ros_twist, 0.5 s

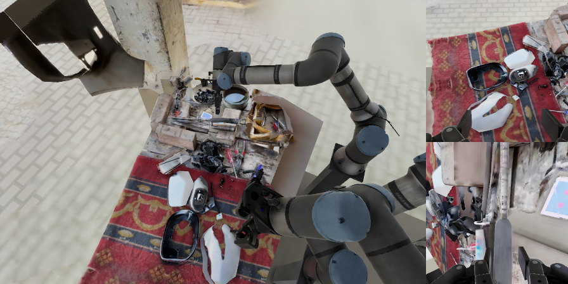R 708 -223 115, -26 61 -75, 24 -71 -66, 39. L 373 333 483, 49 1 -87, 2 -100 0, 88. Camera 361 503 1122, 24 -46 -85, -89 -45 0

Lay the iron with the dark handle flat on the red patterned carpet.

right_twist: {linear: {x: 0.006, y: -0.001, z: -0.005}, angular: {x: 0.07, y: 0.03, z: -0.01}}
right_gripper: {position: 0.039}
left_twist: {linear: {x: 0.000, y: 0.000, z: 0.000}, angular: {x: 0.00, y: 0.00, z: 0.00}}
left_gripper: {position: 0.088}
